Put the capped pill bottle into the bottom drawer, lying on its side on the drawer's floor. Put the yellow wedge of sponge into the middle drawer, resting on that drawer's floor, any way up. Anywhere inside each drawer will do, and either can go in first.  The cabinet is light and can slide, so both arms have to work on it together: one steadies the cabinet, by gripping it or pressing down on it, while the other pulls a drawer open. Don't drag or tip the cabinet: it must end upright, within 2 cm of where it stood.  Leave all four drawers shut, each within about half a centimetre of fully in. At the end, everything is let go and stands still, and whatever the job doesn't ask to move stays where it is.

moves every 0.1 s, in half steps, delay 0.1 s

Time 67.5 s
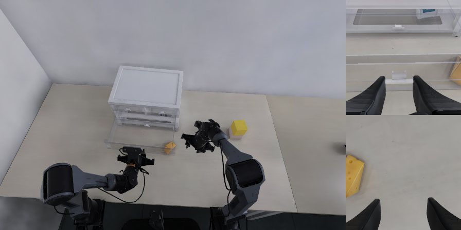C558 R531735347479598503592521466050 L467729342508557581599501490029

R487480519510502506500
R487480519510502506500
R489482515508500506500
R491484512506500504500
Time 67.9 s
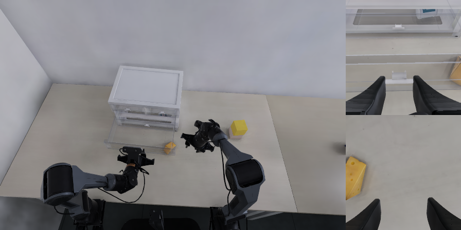C558 R531735347478597505591522466050 L467729342508557581599501490029

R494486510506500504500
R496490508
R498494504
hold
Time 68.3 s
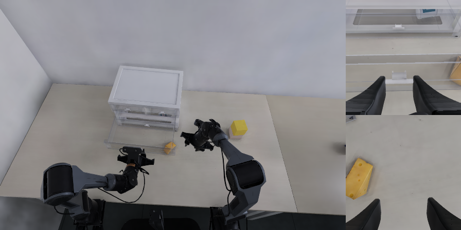C558 R530733348476597507591525466050 L467729342508557581599501490029

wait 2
R491478520510492500500
R482456539518486501500
R478448547522484501500
R476442545524482499500
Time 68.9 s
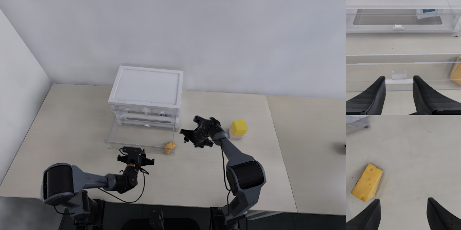C558 R528728353475596513591528471050 L467729342508557581599501490029

R476440541524482497500
R478440539524482497500
R480438539524480497500
R482436539524480495500
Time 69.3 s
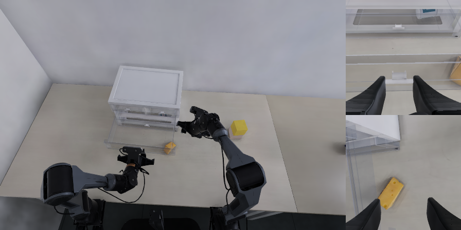C558 R524718362472593526593533483050 L467729342508557581599501490029

R480434537524480495500
R480434537524482493500
R478434535526482493500
R480436535524482493500
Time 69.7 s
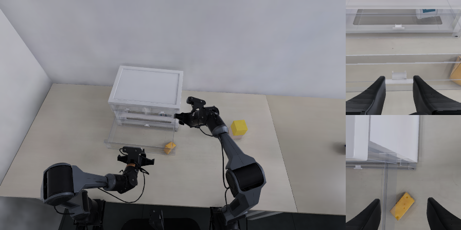C558 R520706370470588537594533497050 L467729342508557581599501490029

R478438537524482491500
R476438539524480491500
R474448537522482489500
R472454541521480487500
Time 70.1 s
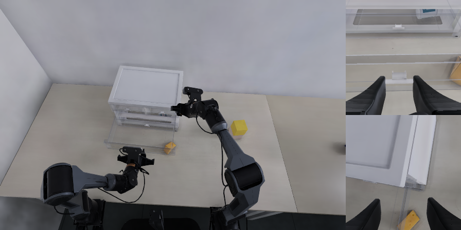C558 R516693377468581548595531512050 L467729342508557581599501490029

R468458547523480485500
R470466543521482485500
R464476550519480483500
R459482558519480481500
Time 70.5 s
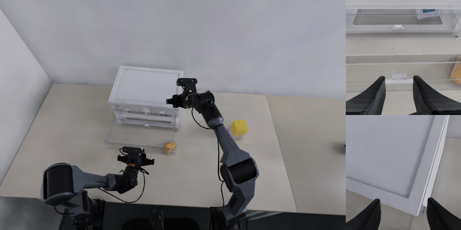C558 R511684385467576556594523525050 L467729342508557581599501490029

R462492552517482481500
R460508554515482479500
R457520558515480477500
R456526556513482477500
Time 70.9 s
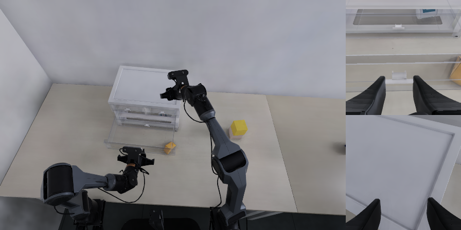C558 R504681395467572561592511537050 L467729342508557581599501490029

R464552546509486484500
R472572537503492488500
R479570531504496492500
R487568519502498494500
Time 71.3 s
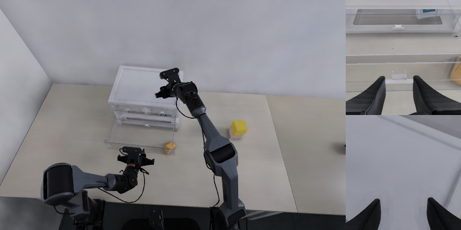C558 R498687403467571563590502544050 L467729342508557581599501490029

R494564508
R496556504
R498550502
R498538500 L501500512
